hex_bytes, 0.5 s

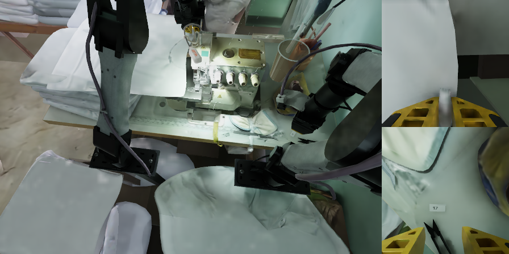R 322 516 243, 3 100 2, 56 -3 83, 32. L -8 442 590, 13 97 19, 99 -11 -13, 8. Camera 581, -4 91 41, 100 4 0

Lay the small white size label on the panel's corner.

7D78398B8806802872A5B7F081E8408108157F5FFF
